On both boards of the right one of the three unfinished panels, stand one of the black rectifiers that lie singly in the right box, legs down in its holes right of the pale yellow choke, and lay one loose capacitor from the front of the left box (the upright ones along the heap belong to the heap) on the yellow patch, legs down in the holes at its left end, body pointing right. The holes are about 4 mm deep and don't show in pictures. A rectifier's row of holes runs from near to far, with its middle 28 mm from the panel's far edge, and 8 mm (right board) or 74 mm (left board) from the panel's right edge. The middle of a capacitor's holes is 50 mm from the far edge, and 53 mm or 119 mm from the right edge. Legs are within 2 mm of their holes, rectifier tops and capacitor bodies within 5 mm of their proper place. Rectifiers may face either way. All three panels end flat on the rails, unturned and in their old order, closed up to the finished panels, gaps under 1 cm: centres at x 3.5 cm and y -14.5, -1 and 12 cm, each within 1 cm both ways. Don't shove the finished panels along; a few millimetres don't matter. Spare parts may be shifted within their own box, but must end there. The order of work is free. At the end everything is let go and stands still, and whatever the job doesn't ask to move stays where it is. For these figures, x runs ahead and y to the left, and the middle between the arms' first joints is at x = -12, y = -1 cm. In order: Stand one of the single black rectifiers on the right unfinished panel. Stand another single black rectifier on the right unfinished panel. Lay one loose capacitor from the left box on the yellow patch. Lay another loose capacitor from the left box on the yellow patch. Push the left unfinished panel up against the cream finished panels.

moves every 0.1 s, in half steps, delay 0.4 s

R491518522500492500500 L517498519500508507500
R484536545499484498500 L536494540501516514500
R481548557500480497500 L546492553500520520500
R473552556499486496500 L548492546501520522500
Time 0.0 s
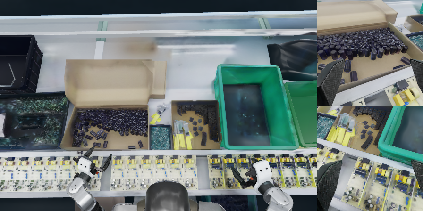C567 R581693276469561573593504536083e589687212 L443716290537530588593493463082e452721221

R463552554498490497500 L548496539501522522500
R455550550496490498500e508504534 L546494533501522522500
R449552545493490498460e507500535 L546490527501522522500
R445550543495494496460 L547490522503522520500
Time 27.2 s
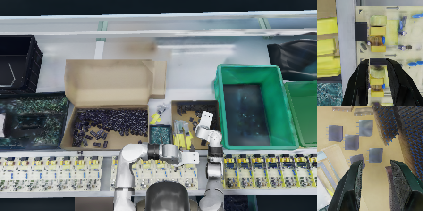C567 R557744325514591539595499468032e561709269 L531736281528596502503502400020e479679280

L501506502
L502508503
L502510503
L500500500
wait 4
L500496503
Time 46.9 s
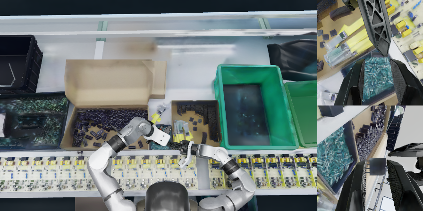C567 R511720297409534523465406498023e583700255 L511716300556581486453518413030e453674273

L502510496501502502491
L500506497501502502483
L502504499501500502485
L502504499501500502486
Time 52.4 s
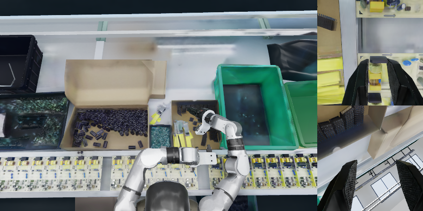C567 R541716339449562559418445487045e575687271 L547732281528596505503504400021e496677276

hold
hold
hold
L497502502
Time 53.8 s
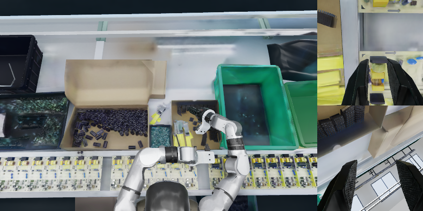C567 R542716340450562560417446487045e575686271 L546734282528596504503503400021e495678277

L498504501
L498504501
hold
L498502504
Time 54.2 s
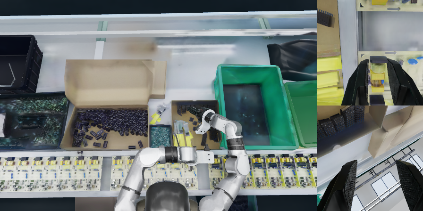C567 R542716340450562560417446487045e575686271 L546735282528596503503502400021e495678277

L498504504
L498506504
L500500500
hold
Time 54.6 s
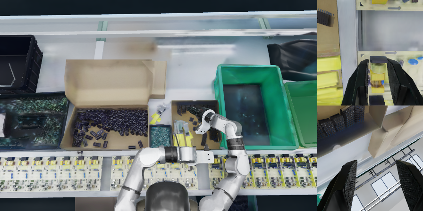C567 R542716340450562560417446487045e575686271 L546735282528596502503501400021e494679277

hold
hold
hold
hold
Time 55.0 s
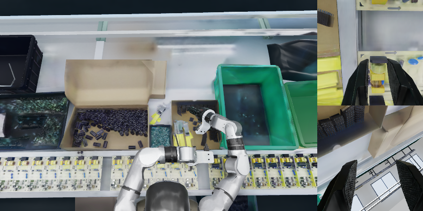C567 R542716340450562560417446487045e575686271 L546735282529596502503501400021e494679277

hold
hold
L499496498
L499492498
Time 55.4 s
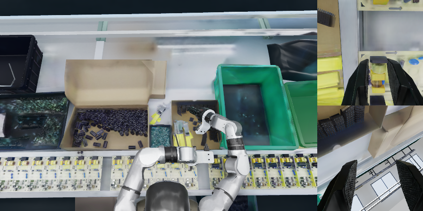C567 R542716340450562560417446487045e575686271 L546735282528596503503502400021e494679277

L500490497
L503486498
L506486498
L508486497
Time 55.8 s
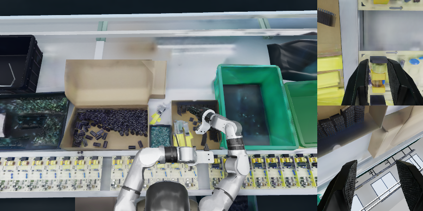C567 R542716340450562560417446487045e575686271 L546735282528596504503503400021e495678277

L506494498
L503500498
L502504499
L500506500
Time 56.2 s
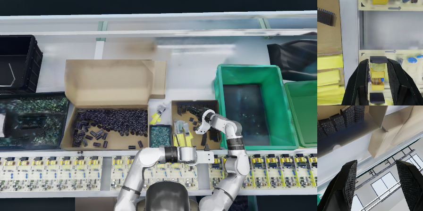C567 R542716340450562560417446487045e575686271 L546734282528596504503503400021e495678277

L500506500
L500506500
L500504503
L501502504
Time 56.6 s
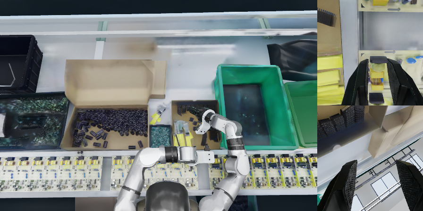C567 R542716340450562560417446487045e575686271 L546734282528596503504502400021e495678277

L499502506
L499502506
L500504503499500498490
L500504503
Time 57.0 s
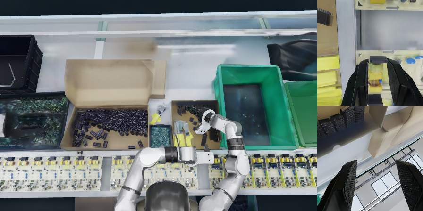C567 R542716340450562560417446487045e575686271 L546735282528596502503501400021e495679277

L500504503
L500506503
L500508503
L500500500
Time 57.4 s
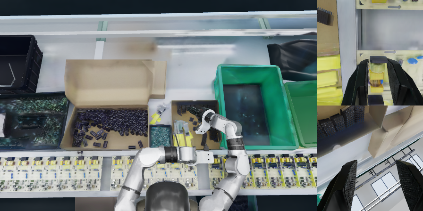C567 R542716340450562560417446487045e575686271 L546736282528596502504501400021e494679277

hold
L500498500
L500496500
hold
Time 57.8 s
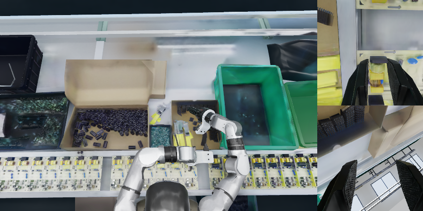C567 R542716340450562560417446487045e575686271 L546736282528596502504501400021e494679277

L498492501
L500488500
L500486500
L502486499
L512472496505500504490
L522458493510500507490
